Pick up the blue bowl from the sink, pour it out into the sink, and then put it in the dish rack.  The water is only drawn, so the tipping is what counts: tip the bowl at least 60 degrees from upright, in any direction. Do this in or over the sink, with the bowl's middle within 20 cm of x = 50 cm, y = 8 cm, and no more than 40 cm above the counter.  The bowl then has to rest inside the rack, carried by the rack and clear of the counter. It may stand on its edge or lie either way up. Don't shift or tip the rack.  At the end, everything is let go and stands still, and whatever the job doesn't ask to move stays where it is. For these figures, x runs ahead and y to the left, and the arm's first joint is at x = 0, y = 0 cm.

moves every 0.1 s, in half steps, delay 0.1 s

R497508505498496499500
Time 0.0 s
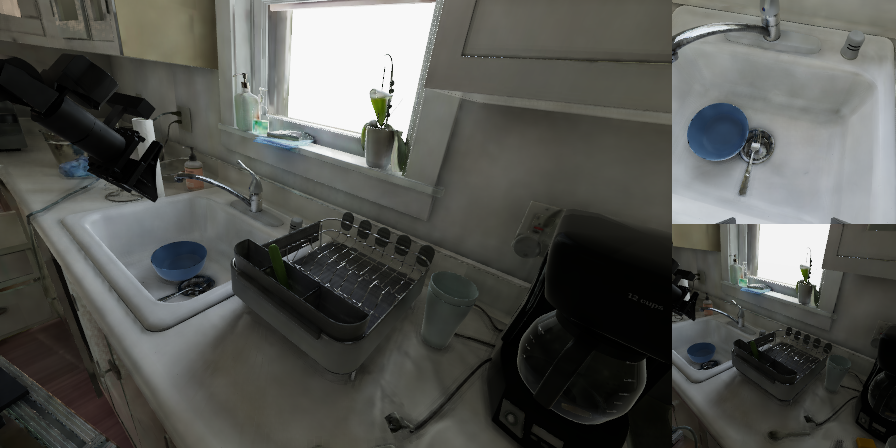C525 R405562389528568568592500461073

R495516509498492499500
R487536523496480495500
R480558535492470493500
R470584545489460491496
R465598549486454492500
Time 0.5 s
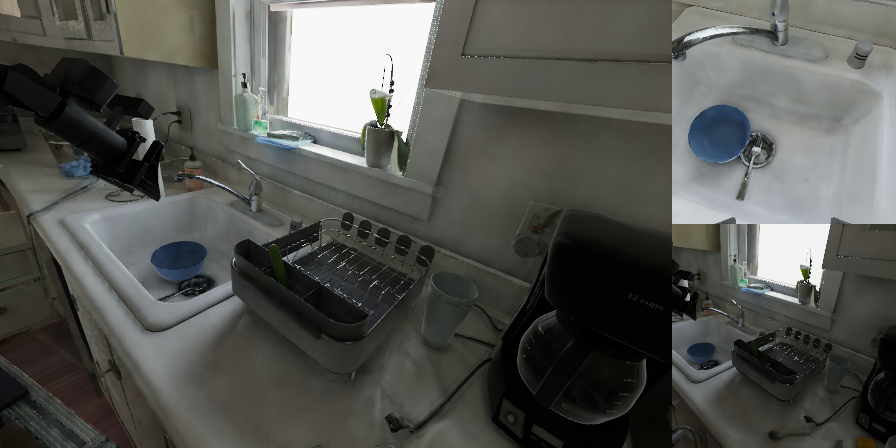C525 R404565393524566571595497470071

R472584542488460493500
R473580544491460492500
R471578548491456491500
R472572542493462492500
R470582541491458492495
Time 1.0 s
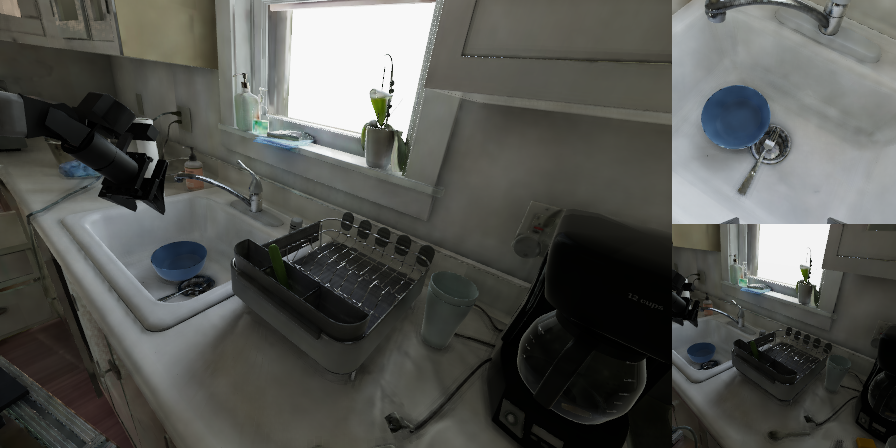C525 R399578401511570571599491494067

R469584542491458492495
R472574537491462492500
R468582537491458492500
R465588538489456491500
R471578532491462492500
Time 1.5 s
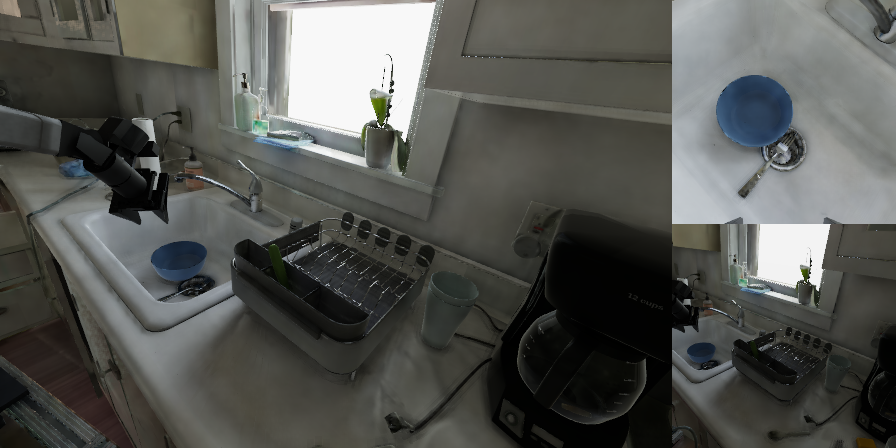C525 R396589409499572569598485517062

R467586534489460491494
R467586534489456491494
R471574532492462493500
R467578534491458492500
R468572541493456492500
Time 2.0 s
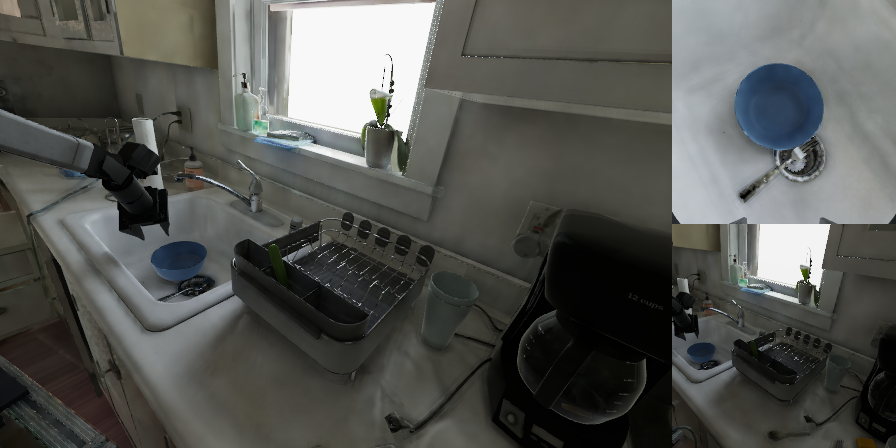C525 R392604415487577562591484539055

R471558543498460492500
R468564544496458491495
R468568541496456491495
R471560539495462493500
R470570538495462493500
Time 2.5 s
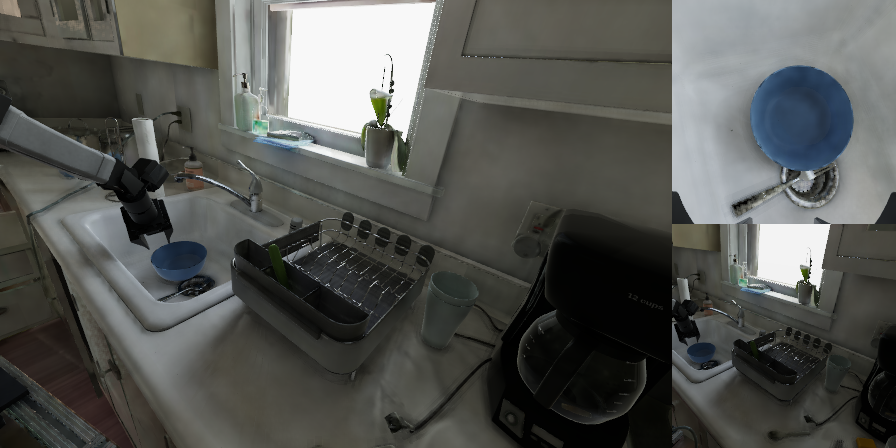C525 R388615424478580556578480560050

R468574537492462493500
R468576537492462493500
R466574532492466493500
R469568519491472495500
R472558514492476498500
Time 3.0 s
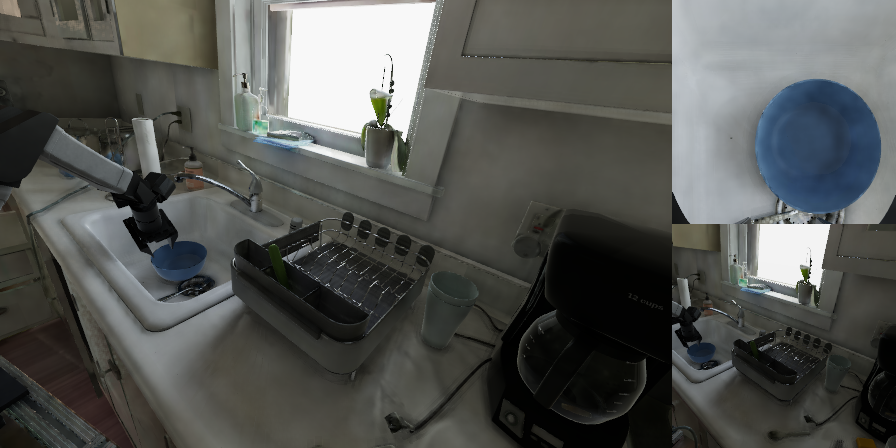C525 R384626432472583549564478574050

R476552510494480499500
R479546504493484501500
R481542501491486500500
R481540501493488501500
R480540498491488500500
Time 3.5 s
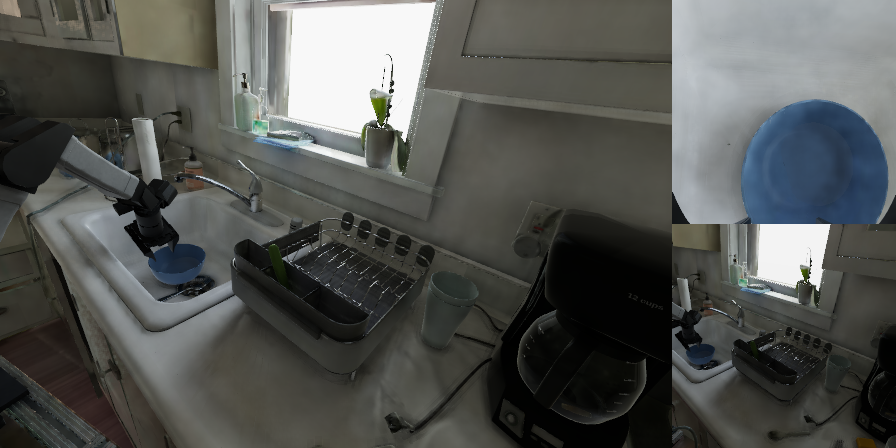C525 R382630436469583547558477578050

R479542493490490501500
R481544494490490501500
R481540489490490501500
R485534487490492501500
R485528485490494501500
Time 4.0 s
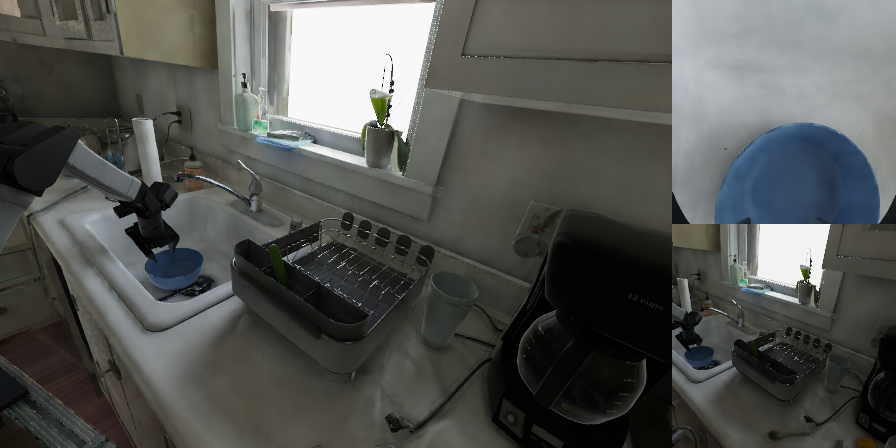C525 R381633437469583545555477581050

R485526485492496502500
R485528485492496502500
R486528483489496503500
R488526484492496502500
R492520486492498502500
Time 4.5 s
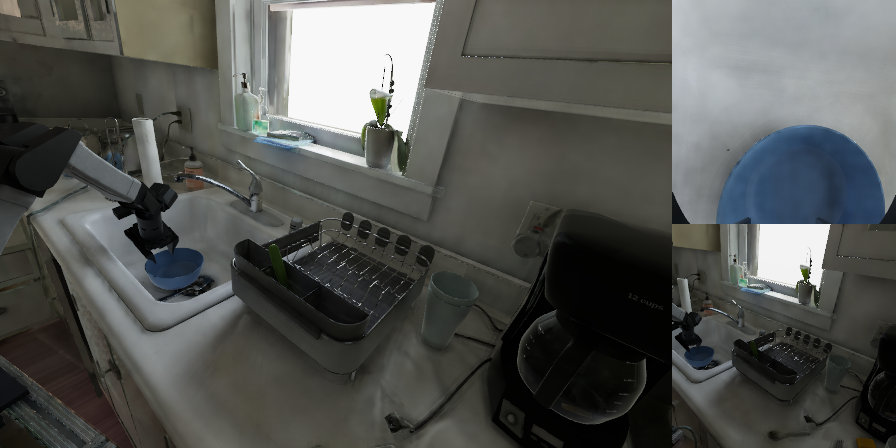C525 R380635437467584543554479582050

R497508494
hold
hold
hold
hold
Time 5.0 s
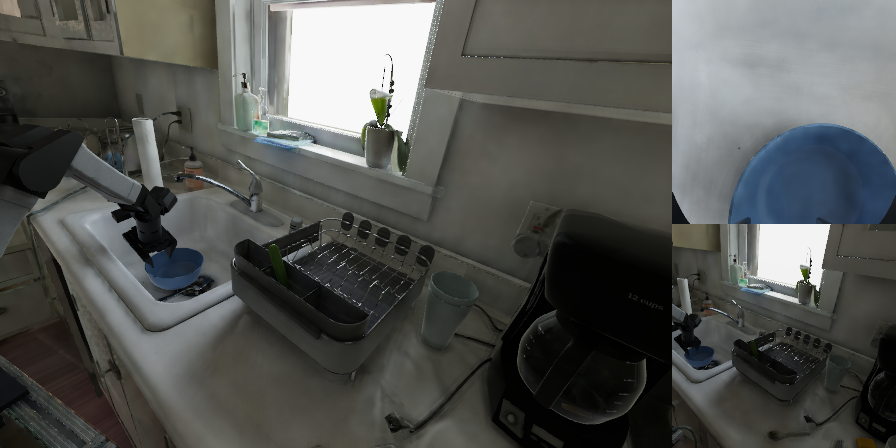C525 R379636435467585541553481583050

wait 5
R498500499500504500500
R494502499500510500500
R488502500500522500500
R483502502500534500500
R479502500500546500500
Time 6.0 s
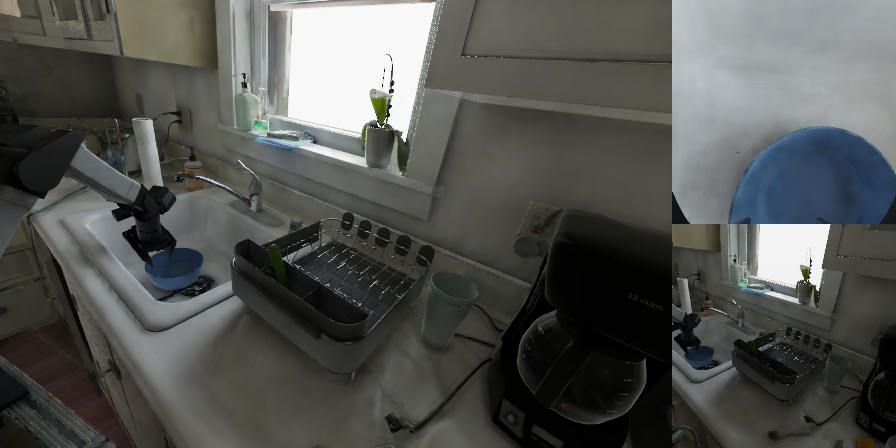C525 R377637436469585543558482579050

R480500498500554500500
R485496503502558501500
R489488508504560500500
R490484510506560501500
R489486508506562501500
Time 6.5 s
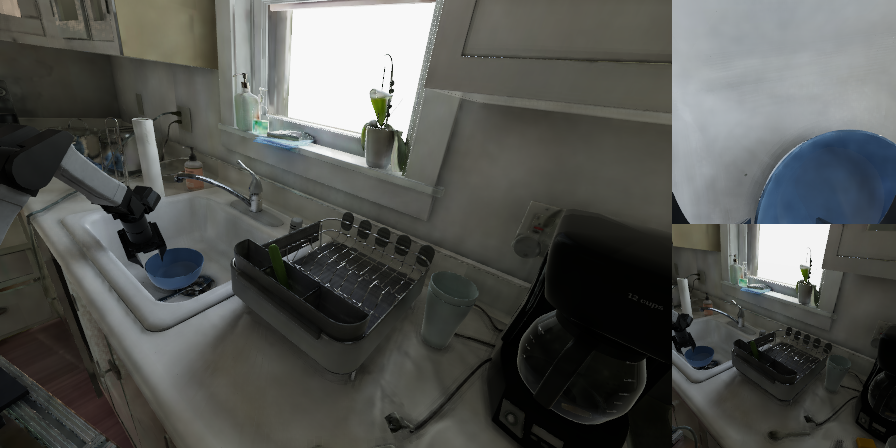C525 R371639436482586547579484560050

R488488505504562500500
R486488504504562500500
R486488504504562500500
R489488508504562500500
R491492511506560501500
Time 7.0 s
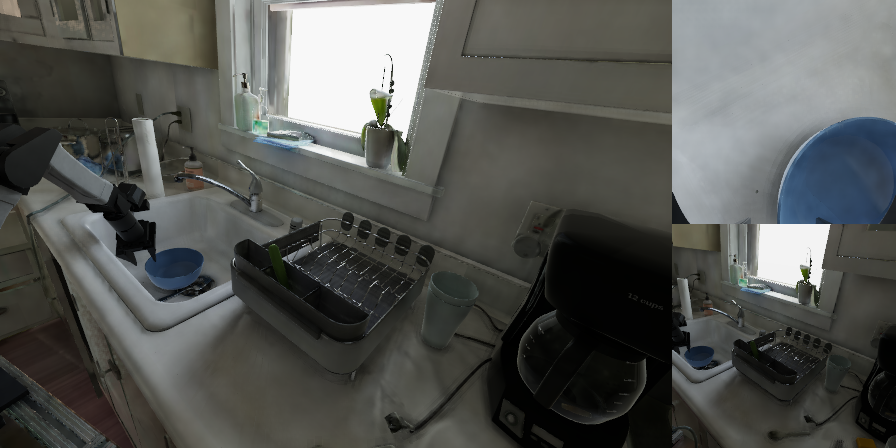C525 R366638436497586551594484532050

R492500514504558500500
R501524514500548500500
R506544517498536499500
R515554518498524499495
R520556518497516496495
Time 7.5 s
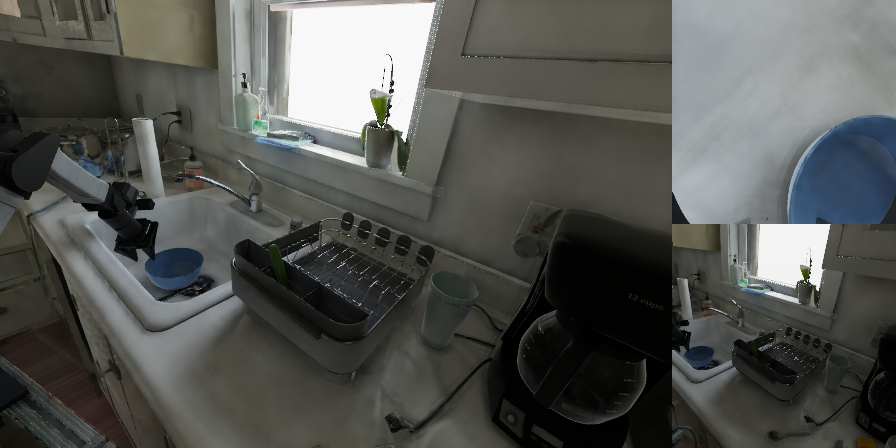C525 R363643440509585551598485509048

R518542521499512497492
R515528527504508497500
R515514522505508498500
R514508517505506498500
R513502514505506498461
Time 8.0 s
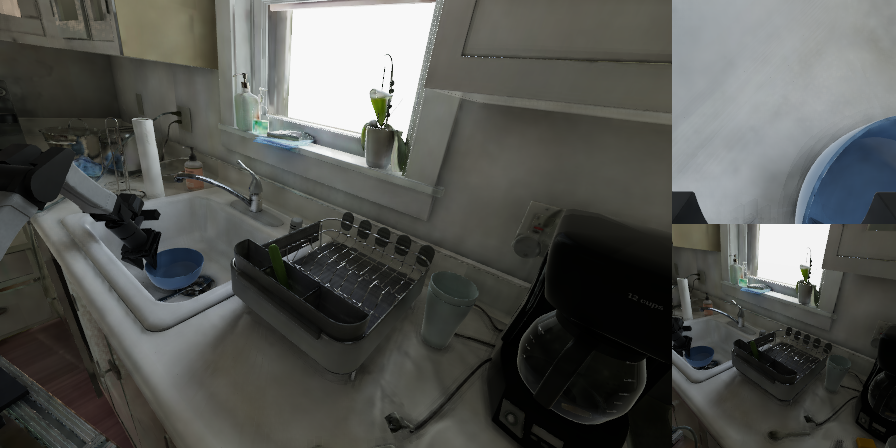C525 R363650442510586549599485507038

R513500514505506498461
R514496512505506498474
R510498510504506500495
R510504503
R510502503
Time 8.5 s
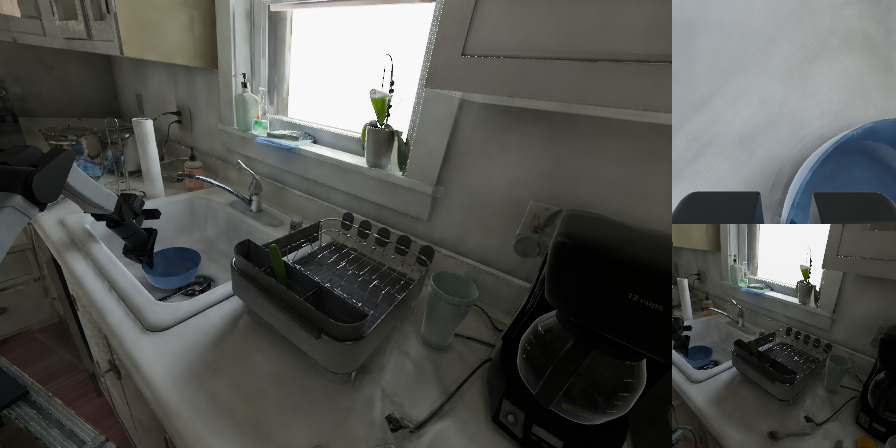C525 R364650444511586550598484506004

R510502503
R511492501
R510484499
R516458493507504499496
R521432487513504498496
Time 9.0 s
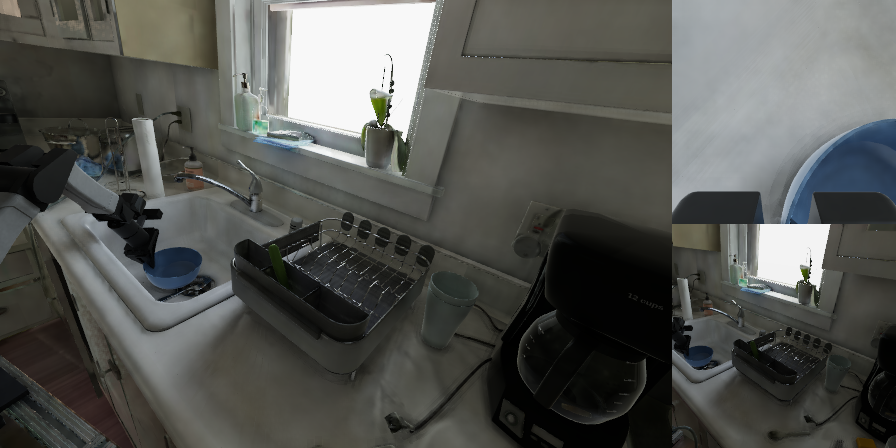C525 R365650444511585551599484504004

R535400478524506498497
R547370481535510499497
R558346498551514499496
R542366523549510498497
R542368528555510496497
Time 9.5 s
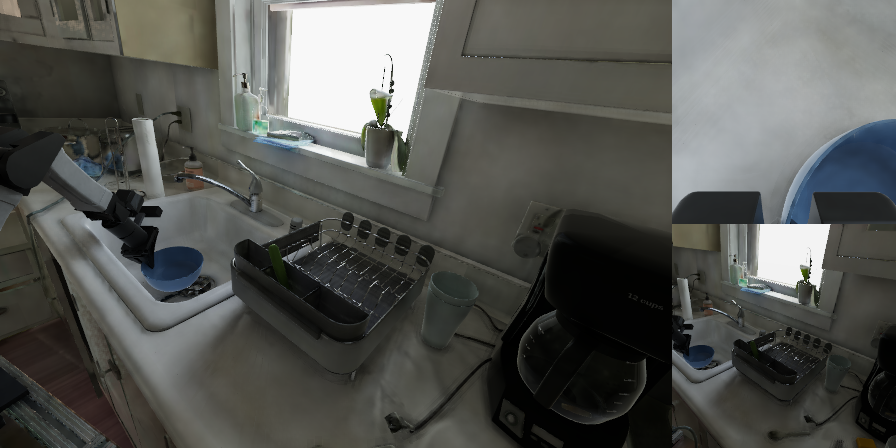C525 R373637434515580558599485496004

R545374518555510496497
R555370492557514497497
R564354492561516498496
R571340501566518496497
R564334508569516495497
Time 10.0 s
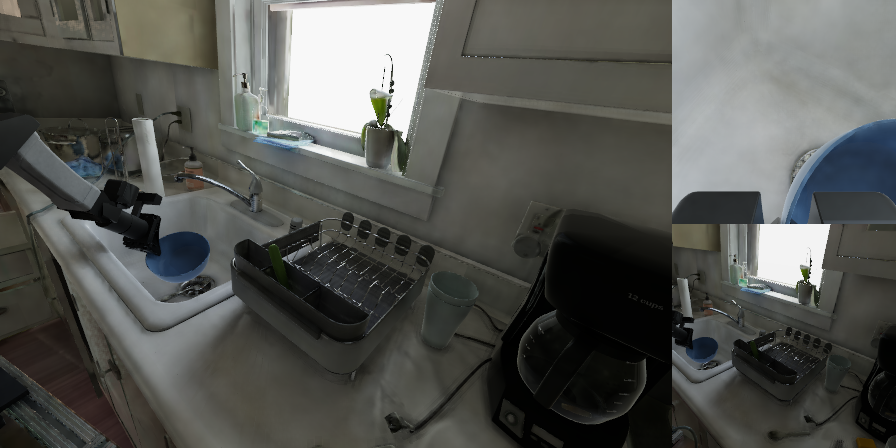C525 R383623430520563575598488484004

R555338508569516495497
R541346509567516494497
R533352507566516496497
R525354509566516496497
R523352508566516496497
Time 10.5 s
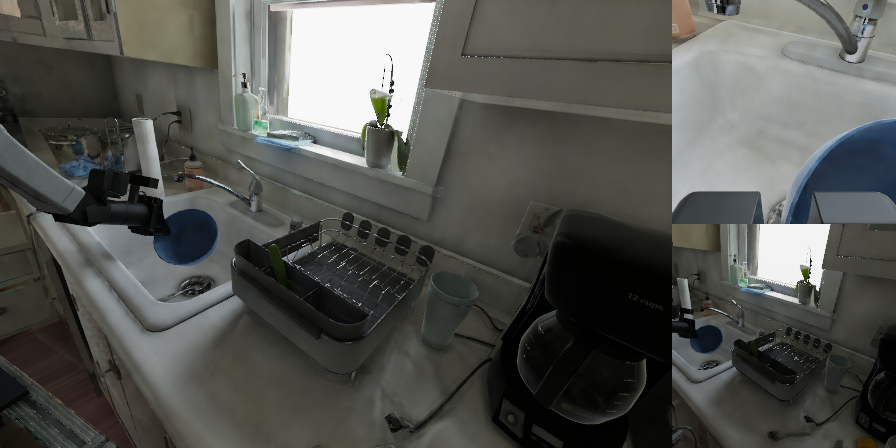C525 R391604430529535589596495471004

R524348507566518496497
R523348504566520496497
R525346500566520496497
R523348497566520496497
R518354492561518498497
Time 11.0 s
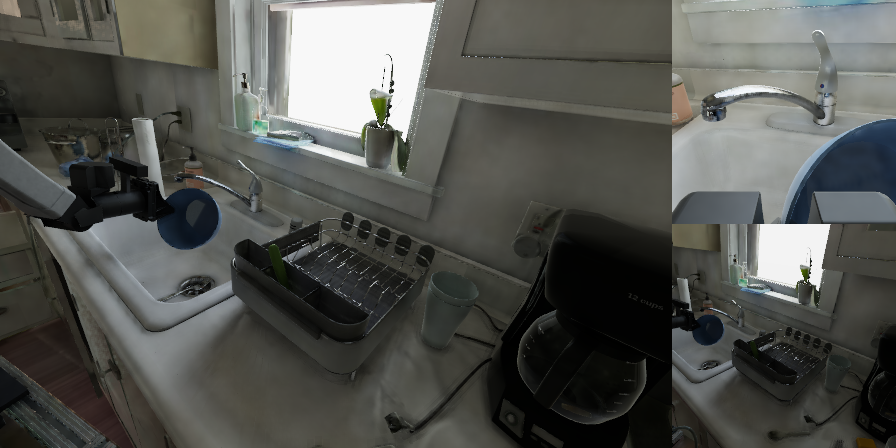C525 R395588432539506592592505461004

R516362488558516498497
R512382486549514498497
R509400484540510497497
R504424484529506498497
R500442484520504497497
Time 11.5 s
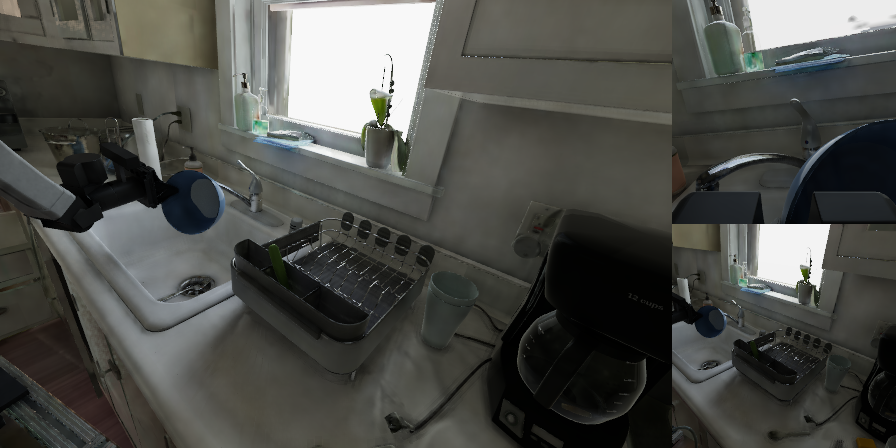C525 R398575433546485588589514456004

R497452485515502497497
R496458486513502498497
R496458486513502498497
R496460486511500497497
R495464488511500497497
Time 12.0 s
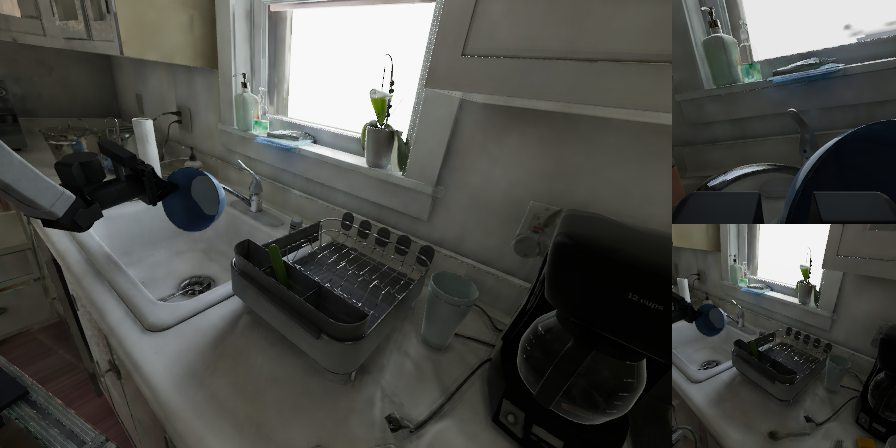C525 R398573432547483587588515455004

R493470492508500498497
R495482497
R496498500
R500506500
R500508500
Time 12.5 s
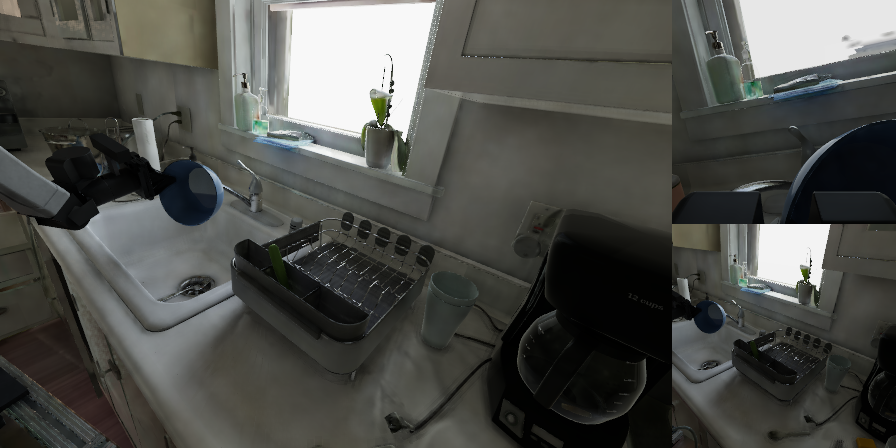C525 R398568431547478585588517456004

R500508500
R500508500
R500506500
R500506500
R500506500
R500506500
R500506500
R499504502
R499504502
R510496499496502503497
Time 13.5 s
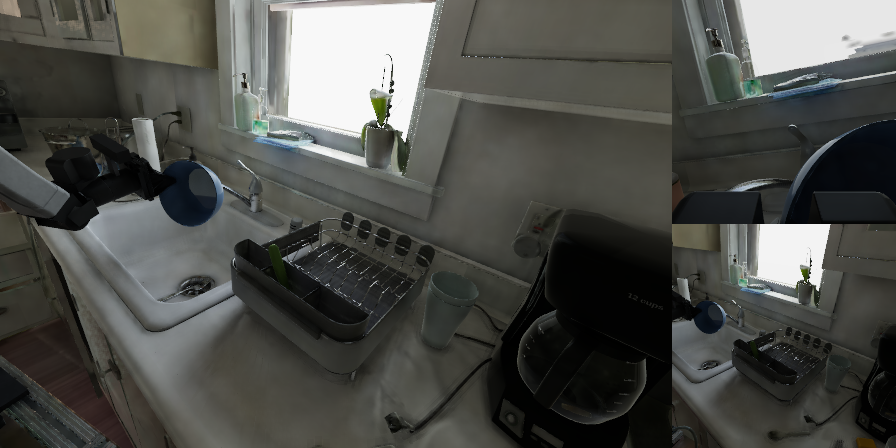C525 R398569431547479586588516455004

R520490497494502503497
R546474496489506508497
R567454494487508511497
R570448498490508510497
R571446496487508511497
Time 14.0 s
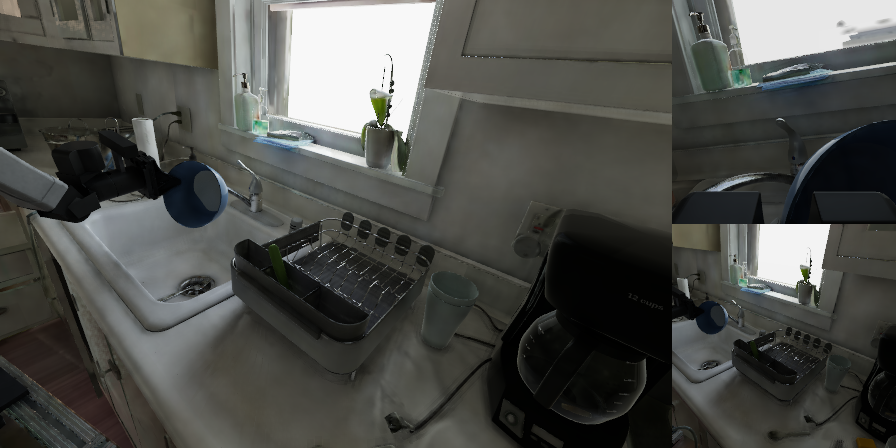C525 R406565429552487584585515450004

R565460498481506514497
R573468497475506516497
R554478498481502514497
R558480491479504513497
R559480489478504515497
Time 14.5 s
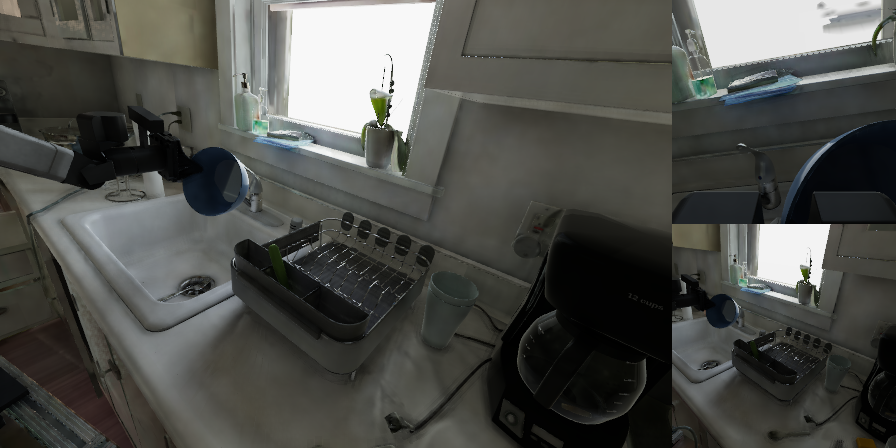C525 R419558428558499582581514443004

R573470488477506517497
R556472490484504512497
R561490486483504514497
R563516485477504517497
R576518483473504519497
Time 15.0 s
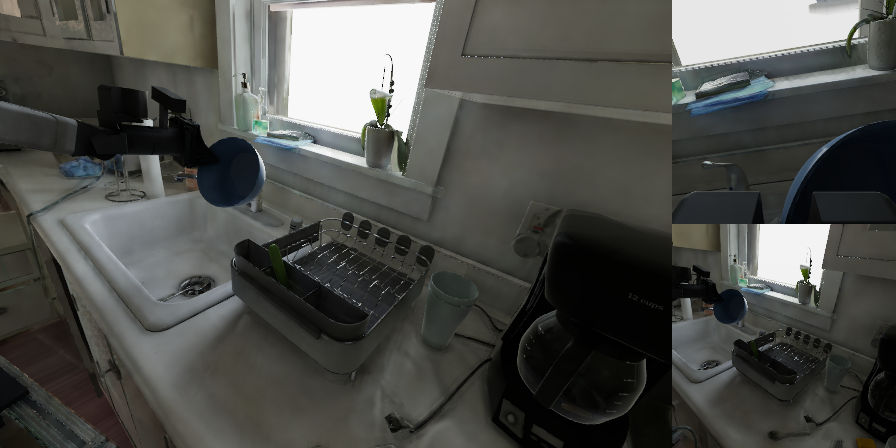C525 R430550425561510579578512438004

R563514490481504514497
R567518483481504514497
R566526480478504515497
R578526480477504517497
R563520482482504511497
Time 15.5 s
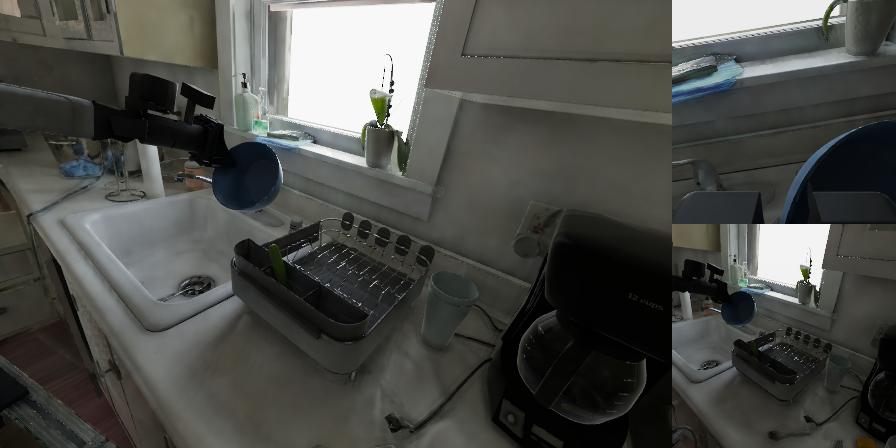C525 R444550421563524574574511433004

R566522477482504511497
R568522476480504512497
R582518477479504513497
R569516479482504511497
R571522471481504513497
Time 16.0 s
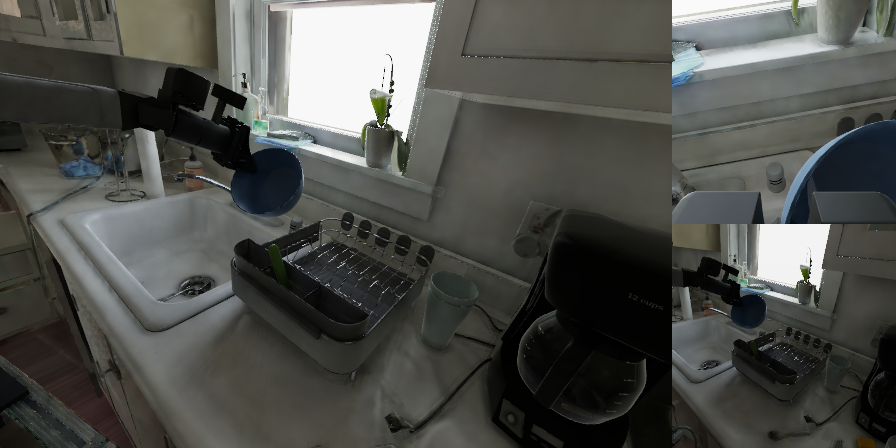C525 R458550416566533568569508429004

R572530469479504513497
R581530470478504515497
R562530475482504511497
R559540469481504513497
R558548466479504513497
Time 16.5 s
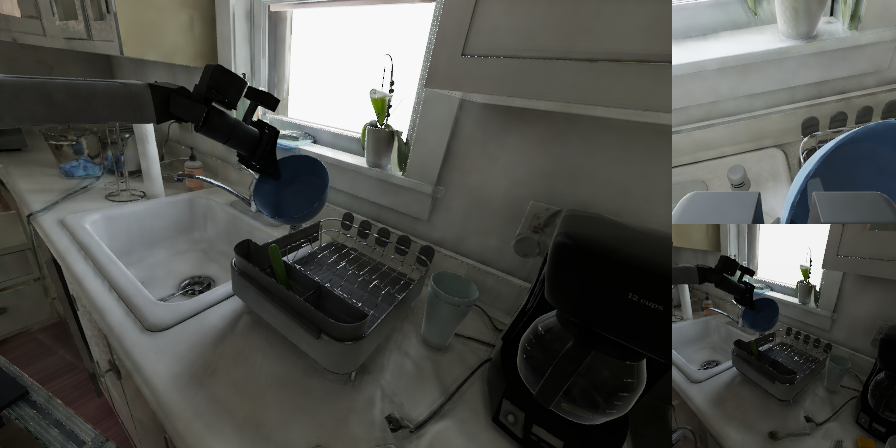C525 R471552409567543560565505424004

R572548465479504513497
R575558460479506513497
R575570448478508515497
R571578448478508515497
R550564464481504513497
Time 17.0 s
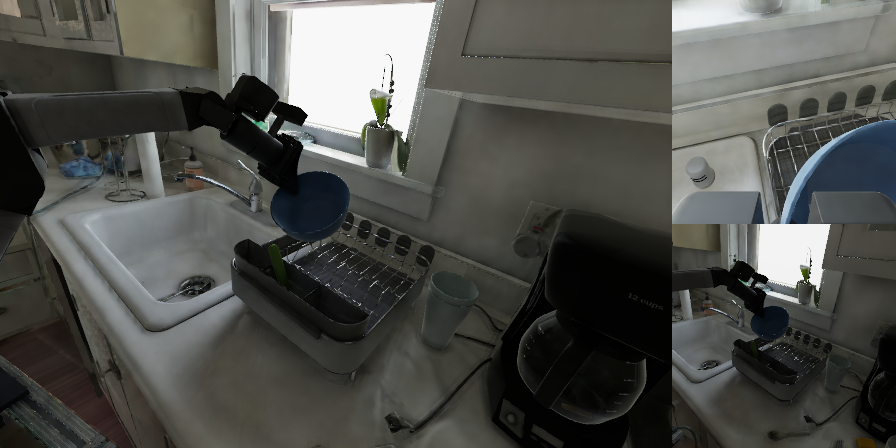C525 R485559403566554552562500421004

R541568468484504512497
R539572467484504512497
R539568467485506510497
R535576471486506508497
R527576472487506507497
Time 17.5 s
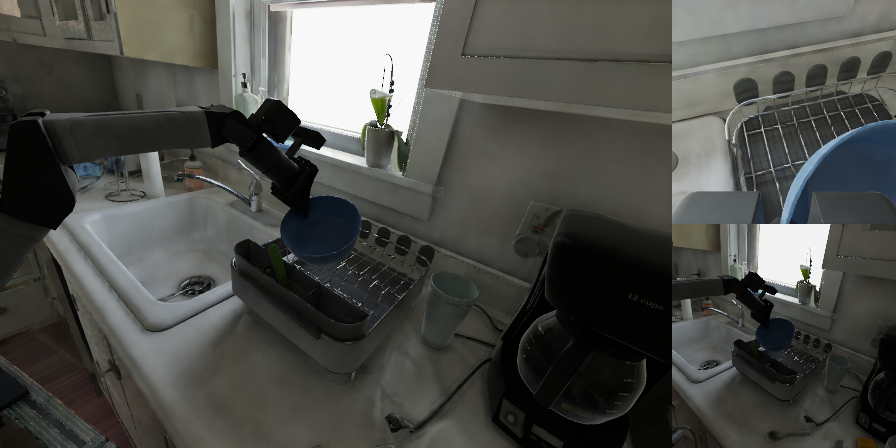C525 R490569398564562545560496420004

R519572474490506506497
R518556480492506502497
R522532485497506498497
R526514487501504494497
R526510490502504492497
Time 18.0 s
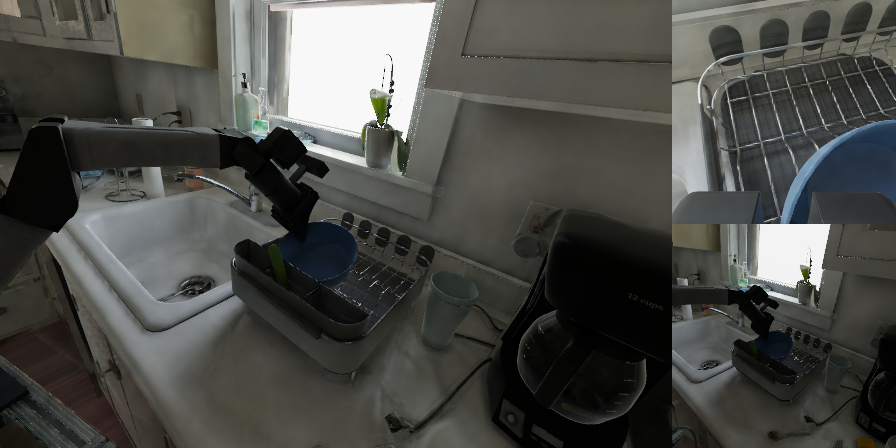C525 R489581395560569541560495420004

R522514485501506494497
R519506486501506494496
R514506487502504497496
R512510486
R510514487
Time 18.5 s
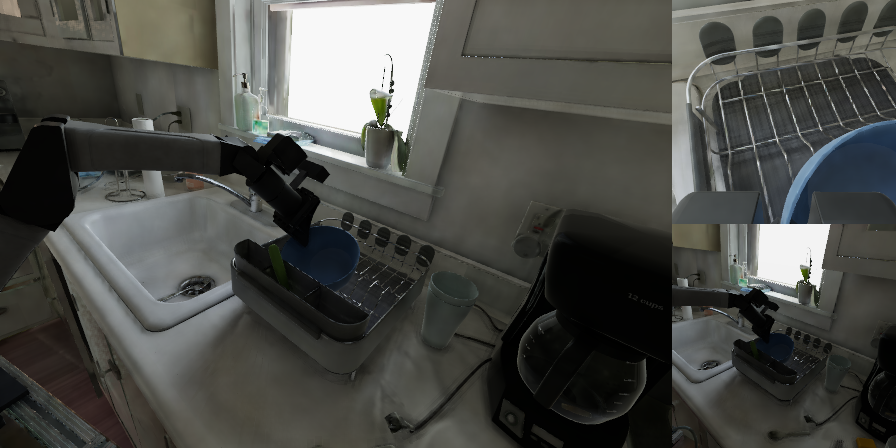C525 R491583394562568540559492420004

R510514487
R510512487
R510512487
R510512487
R510512487
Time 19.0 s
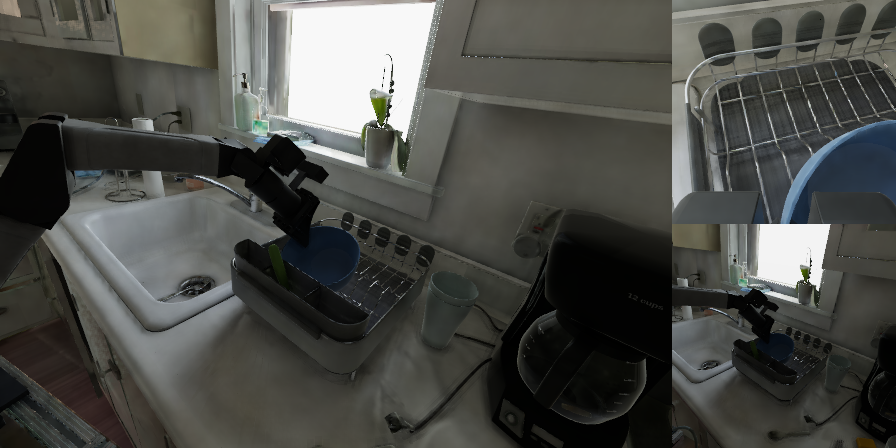C525 R491583394563567540559492420004

R509512489
R509512489
R504510493
R501510498
R498508503
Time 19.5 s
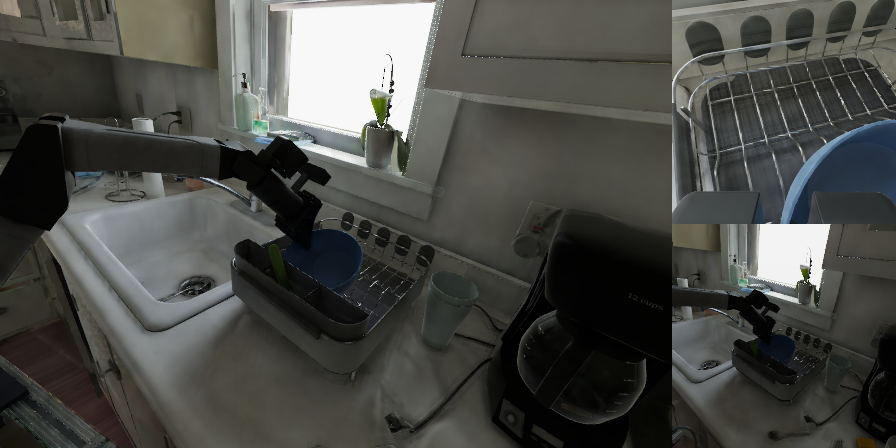C525 R492584392564567539558492419004

R495508504
R495508504
R495508504
R496506503
R496506503
R496506503
R496506503
R497506501
R498506499
R498506499
R498506499
R497506501
R497506501
R498506499
R498506499
R498504499499500502532
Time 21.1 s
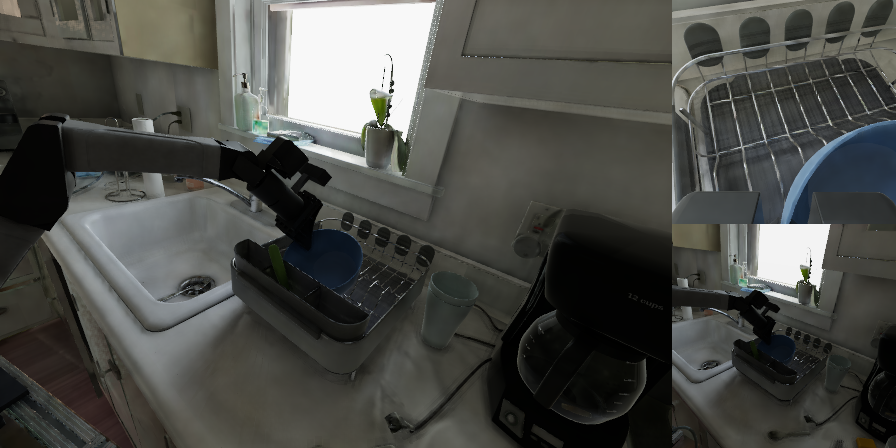C525 R493584392564566539558492419004

R499504502499500502532
R497496501500500500528
R500482500500500496506
R494452499506500490500
R487428499510502487500
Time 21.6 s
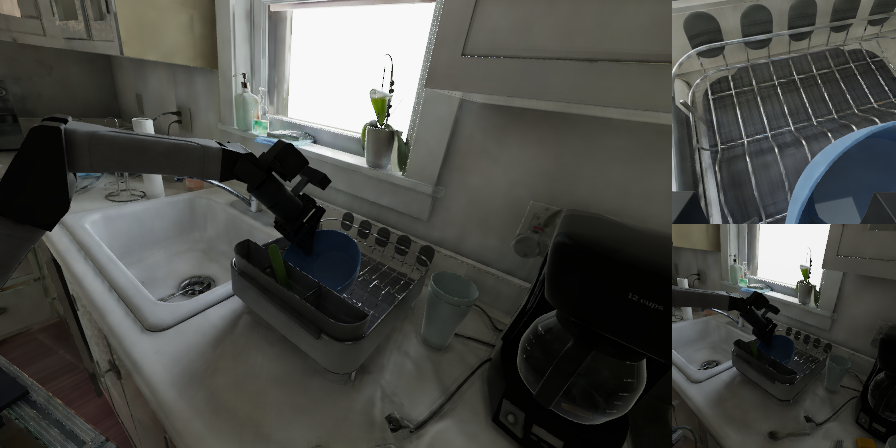C525 R491586392561569539558494419035

R470400508513502482514
R460360521518500476513
R468362524517500473519
R464370532517500473511
R463396530514502478508
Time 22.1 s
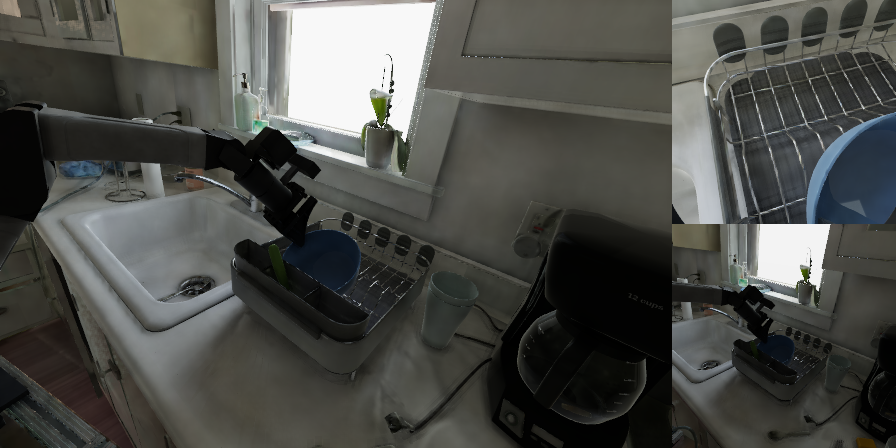C525 R484577395562565543559497419063

R464418528511504481500
R478430520510504483500
R481426517511504481510
R487420511512506479510
R490414510513506477506
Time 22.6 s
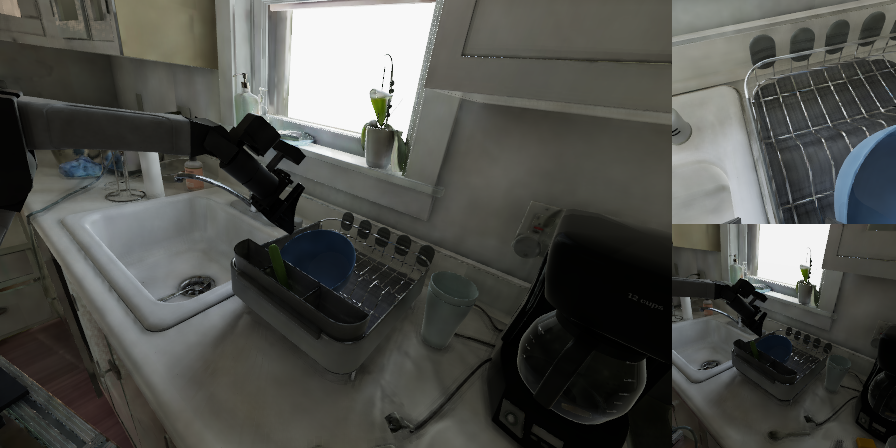C525 R477576399562565544559498419071

R489412515513504477500
R491414516513504477500
R496418511513504477500
R498420508512504479500
R496420507512504479500
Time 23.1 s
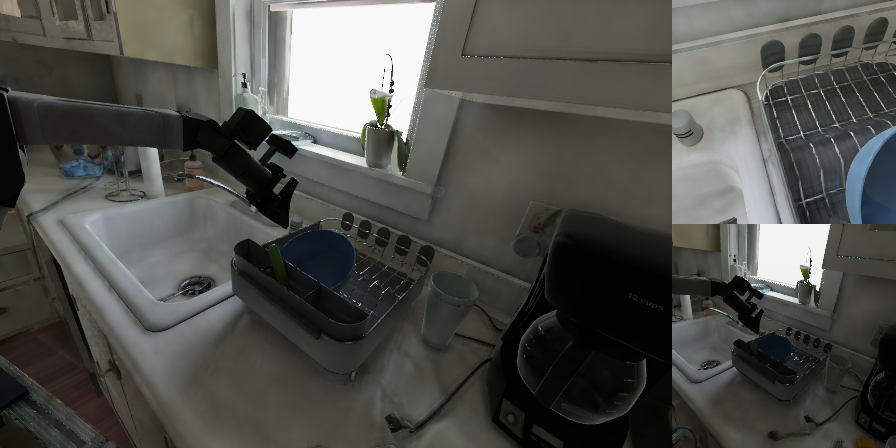C525 R474573402563564545559499419071

R495420509512504479500
R496420507512504479500
R500422504512504479500
R504426500511504481500
R506430497509504480500
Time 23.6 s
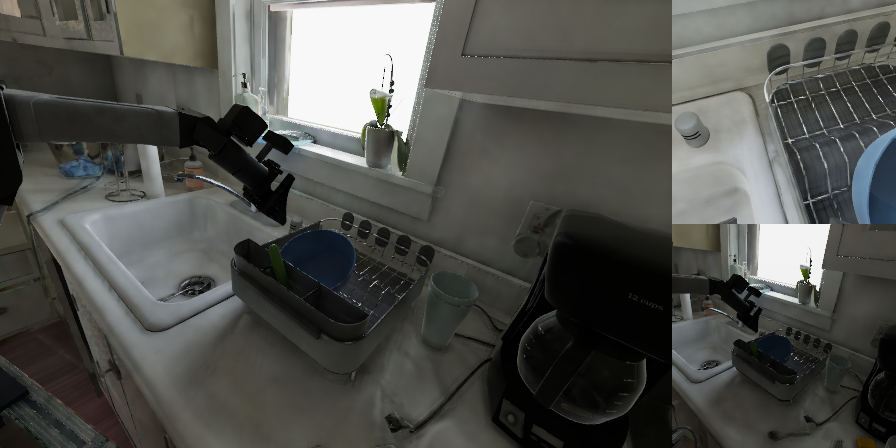C525 R472572403564563545558499419071

R508430498509502480500
R505430498509502480500
R506434501510502483500
R503450502508500486500
R503478502502500492500
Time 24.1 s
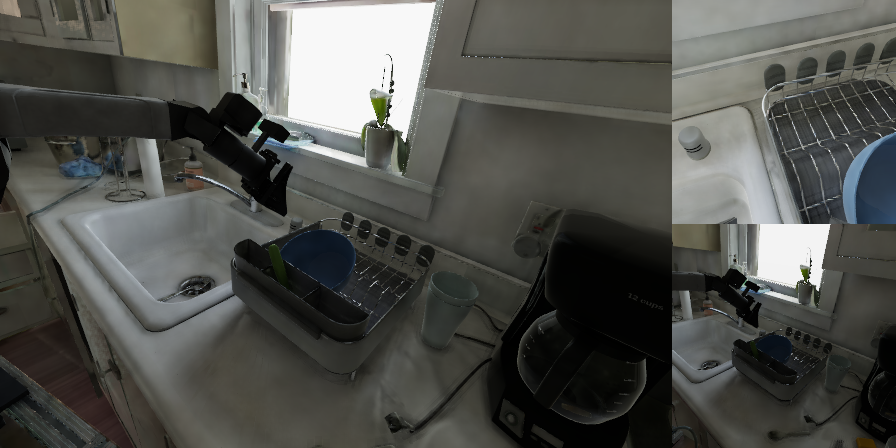C525 R473563403569555546557498418071

R503502502
R502514501
R502516501
R502516501
R499514502
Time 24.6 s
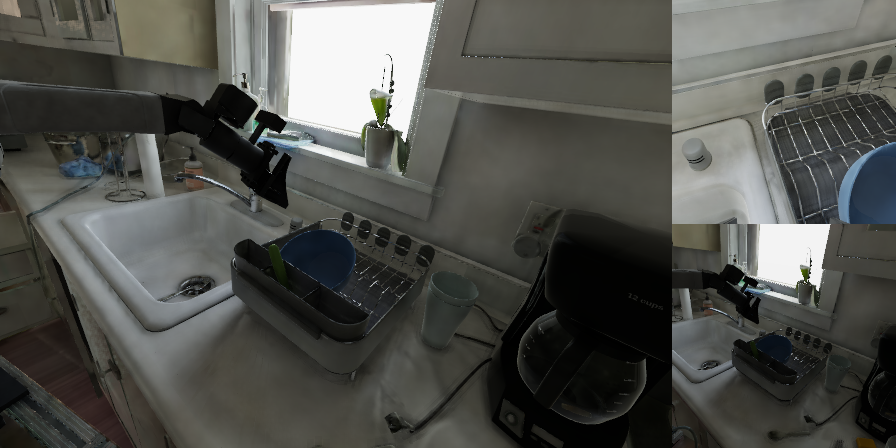C525 R473561403571553547557497418071

R502514501
R499514502
R499514502
R499512502
R500508500
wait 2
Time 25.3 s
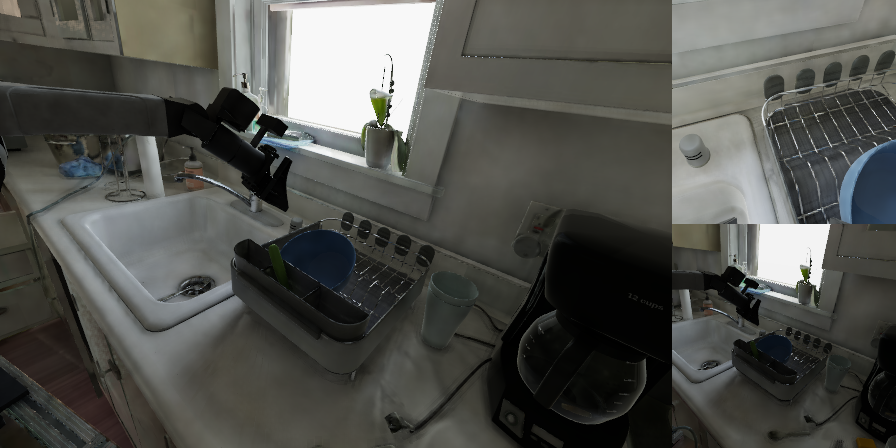C525 R473564403570555546557497418071

R500494500
R500494500
R500496500
R500496500
R500496500
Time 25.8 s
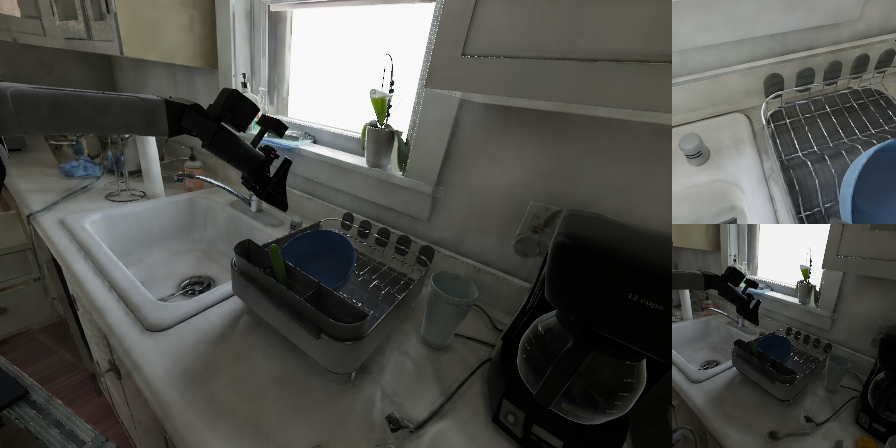C525 R473564403570555546557497418071

R500496500
R499496502
hold
R499496502
hold
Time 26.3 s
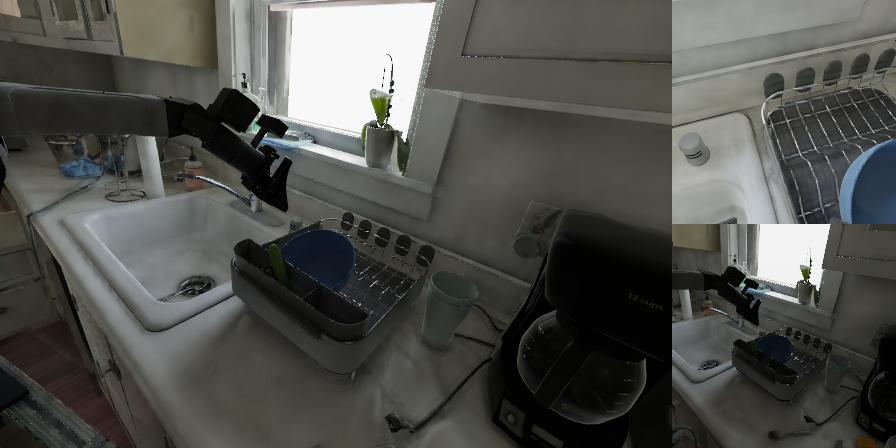C525 R473564403570555546557497418071

hold
hold
hold
hold
hold
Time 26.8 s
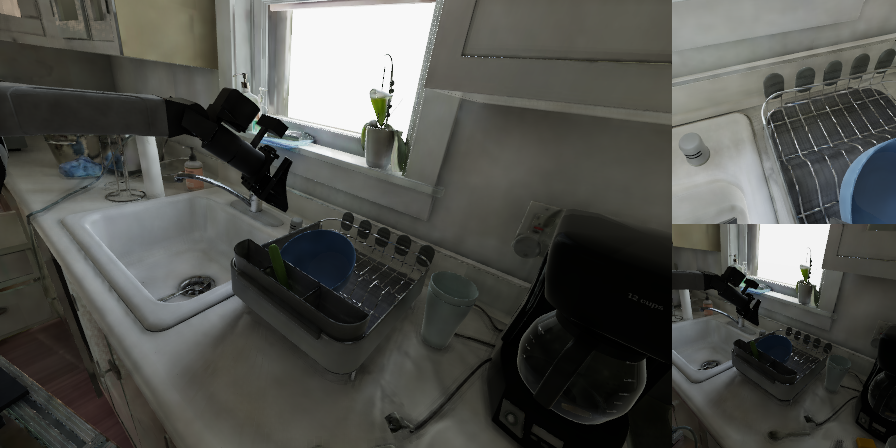C525 R473564403570555546557497418071

done
